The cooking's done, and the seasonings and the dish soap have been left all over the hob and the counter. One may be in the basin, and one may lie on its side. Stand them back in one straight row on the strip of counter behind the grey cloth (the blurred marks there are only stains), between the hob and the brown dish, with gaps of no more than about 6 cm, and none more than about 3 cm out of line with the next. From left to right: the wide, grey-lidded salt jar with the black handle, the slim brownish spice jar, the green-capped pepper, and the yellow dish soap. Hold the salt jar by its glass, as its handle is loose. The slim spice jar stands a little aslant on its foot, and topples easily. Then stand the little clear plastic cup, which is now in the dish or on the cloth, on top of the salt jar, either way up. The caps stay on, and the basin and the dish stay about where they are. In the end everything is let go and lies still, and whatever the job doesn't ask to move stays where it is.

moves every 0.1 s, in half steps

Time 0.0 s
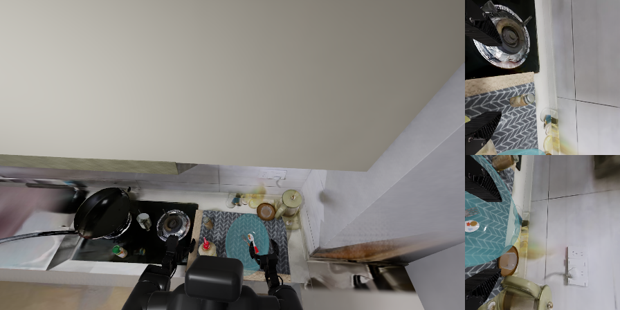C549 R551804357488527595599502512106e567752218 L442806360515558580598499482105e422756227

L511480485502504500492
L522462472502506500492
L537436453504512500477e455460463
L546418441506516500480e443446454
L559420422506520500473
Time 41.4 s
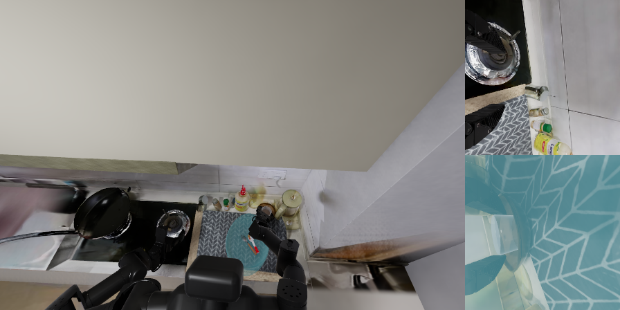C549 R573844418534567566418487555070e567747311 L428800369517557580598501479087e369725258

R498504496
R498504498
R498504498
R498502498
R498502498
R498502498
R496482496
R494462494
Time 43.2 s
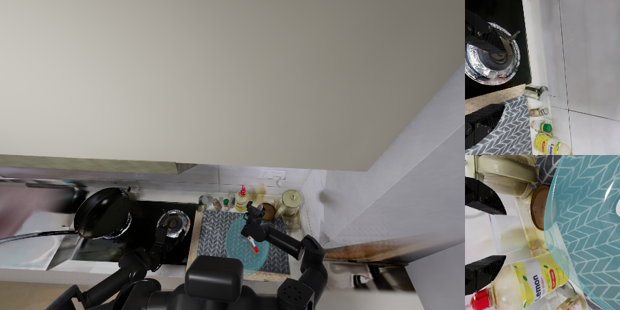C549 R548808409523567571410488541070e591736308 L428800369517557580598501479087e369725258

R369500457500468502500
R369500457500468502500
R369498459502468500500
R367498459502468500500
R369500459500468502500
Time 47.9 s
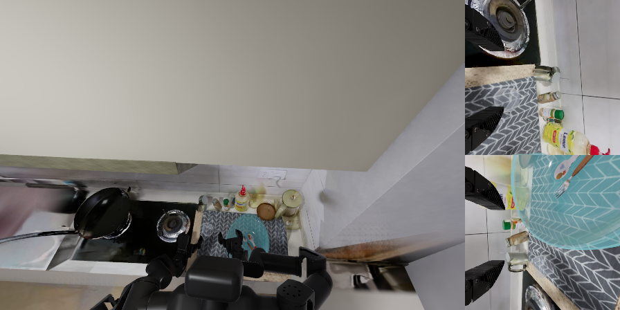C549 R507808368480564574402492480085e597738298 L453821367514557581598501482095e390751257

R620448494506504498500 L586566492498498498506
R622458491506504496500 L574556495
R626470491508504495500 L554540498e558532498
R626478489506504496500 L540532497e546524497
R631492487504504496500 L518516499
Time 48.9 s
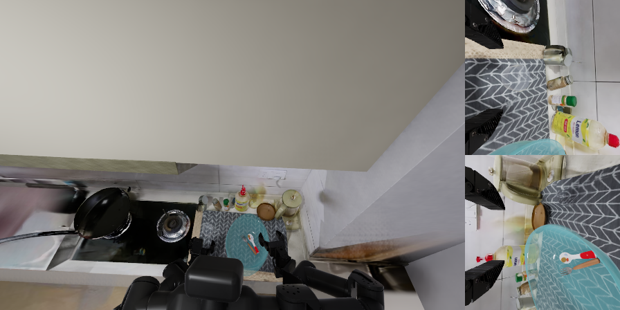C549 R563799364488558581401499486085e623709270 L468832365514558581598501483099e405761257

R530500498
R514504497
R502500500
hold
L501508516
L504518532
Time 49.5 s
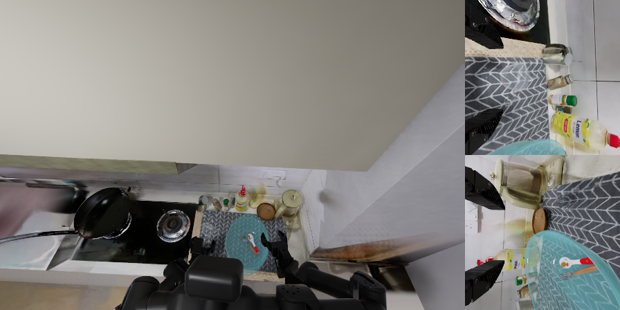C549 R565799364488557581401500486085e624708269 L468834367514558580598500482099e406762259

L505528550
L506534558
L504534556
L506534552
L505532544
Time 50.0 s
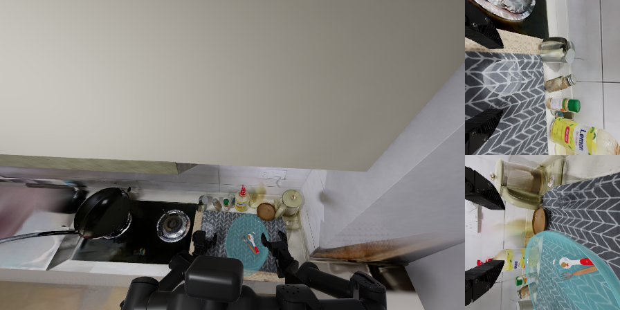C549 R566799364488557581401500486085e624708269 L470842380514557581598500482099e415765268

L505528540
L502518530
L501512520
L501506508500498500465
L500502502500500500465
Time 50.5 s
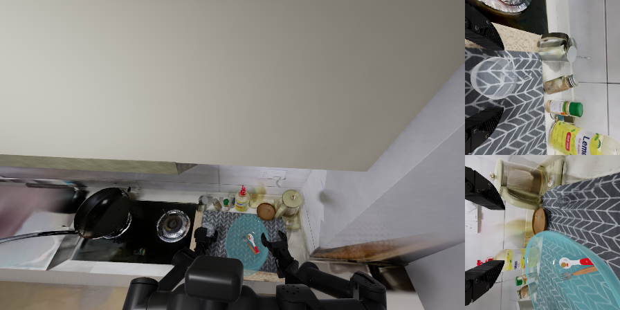C549 R566799364488557581401500486085e624708269 L471846386514557581598500483087e419766274

L500500500500500500470
L498500500500500500486
L496502500500500500495
L496502500500500500495
L496502500500500500495
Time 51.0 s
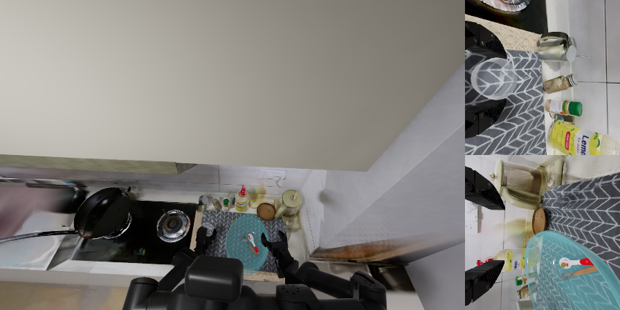C549 R566799364488557581401500486085e624708269 L472846386514557581598500483071e419766274

L496500500500500500505
L498500498
L498500498
hold
L500478500
L500454500
L496430526
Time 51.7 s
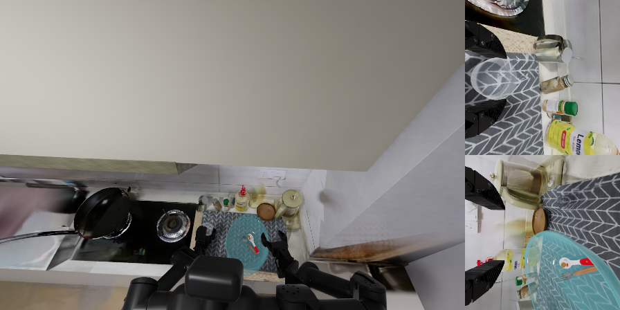C549 R566799364488557581401500486085e624708269 L471840386514558580598500482071e416765274

L491420549502502500500
L482422585504504500500
L478432610504506500500
L470438620502506500500
L468440621502506500500
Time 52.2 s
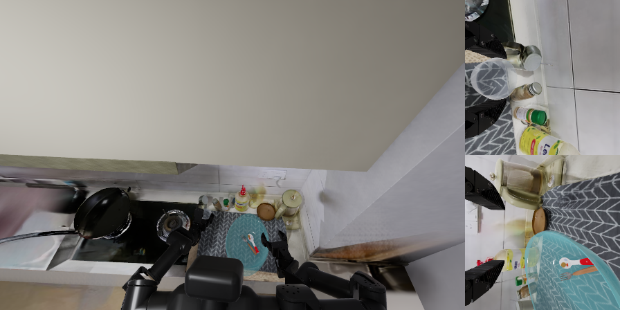C549 R566799364488557581401500486085e624708269 L466825408519558579597500477071e414761288

L468440621502506502500
L470442618502506502500
L477464604
L482490587502502500500
L493526545
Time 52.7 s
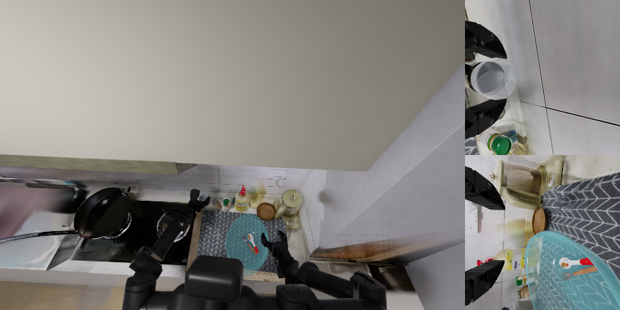C549 R566799364488557581401500486085e624708269 L460818432522557579596500473071e418753306

L497540516
L504542498
L504524500
L506506502
L506502500
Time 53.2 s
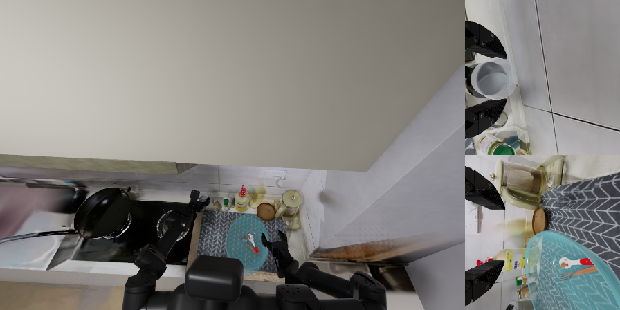C549 R566799364488557581401500486085e624708269 L459824434522557579596500473071e421753309

L506502500
L506502500
L504502498
L504502498
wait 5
L500502500500500500516
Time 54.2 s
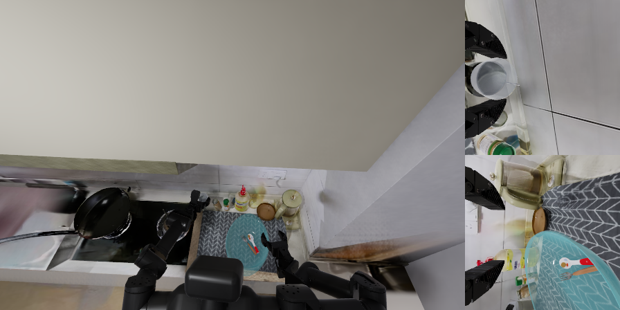C549 R566799364488557581401500486085e624708269 L460824433522557579596500473072e422753309

L500502500500500500516
L498498500500500500513
L498496502500500500506
L498496504
L496496504
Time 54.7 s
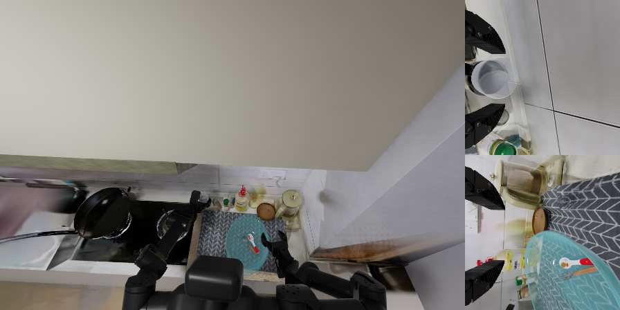C549 R566799364488557581401500486085e624708269 L460824433522558579596500473086e422753308

L498496502
L498498500
L495488488
L490478475
L487462455
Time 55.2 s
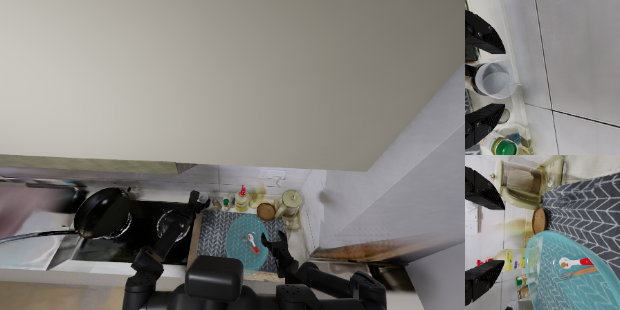C549 R566799364488557581401500486085e624708269 L459821430522558579596501473086e417754304

L484450439
L478438419
L473434408
L461448396502500500500
L448468391502498500500
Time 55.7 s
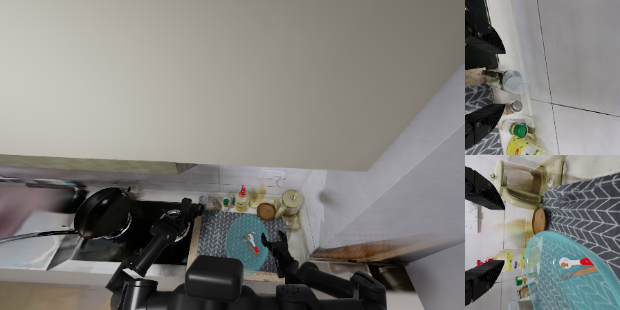C549 R566799364488557581401500486085e624708269 L450807408521557579597501474086e398754285

L440482388500496500500
L440484388
L440484388498496500500e442462394
L438486386e448452391
L445486400498496500500
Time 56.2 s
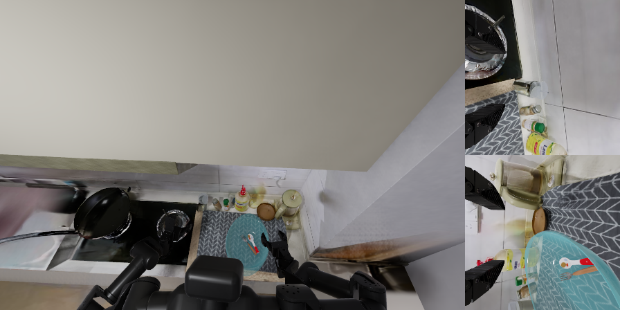C549 R566799364488557581401500486085e624708269 L435801381518557580597500477086e382745260

L450488411
L465492432500498500500
L474498450
L488500473
L495500490
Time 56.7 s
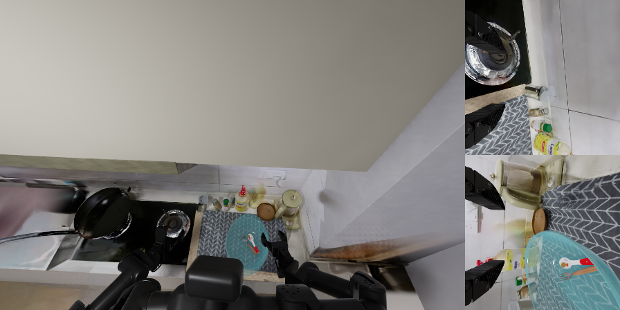C549 R566799364488557581401500486085e624708269 L428800369517557580598500479086e376735248

hold
hold
hold
hold
hold
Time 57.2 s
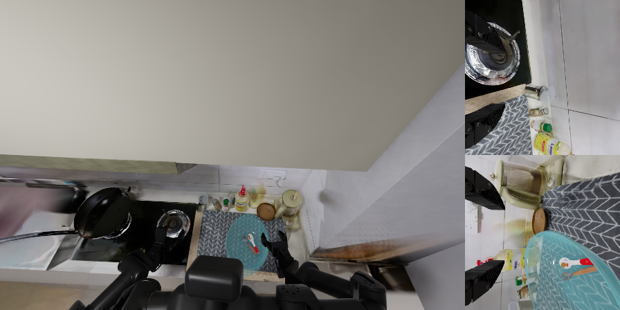C549 R566799364488557581401500486085e624708269 L428800369517557580598500479086e376735248

hold
hold
hold
hold
hold
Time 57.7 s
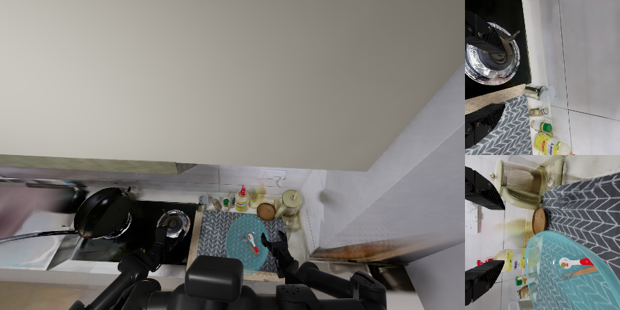C549 R566799364488557581401500486085e624708269 L428800368517557580598500479086e376735248

hold
hold
hold
hold
hold
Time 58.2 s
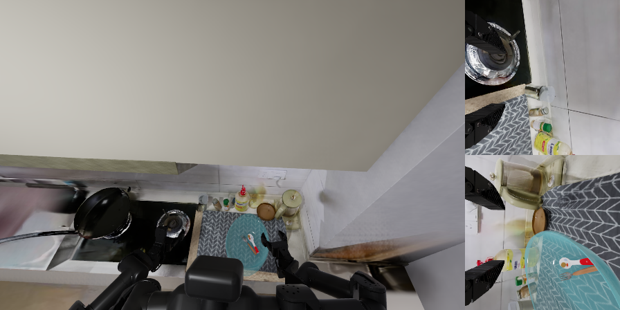C549 R566799364488557581401500486085e624708269 L428800368517557580598500479086e376735248

done
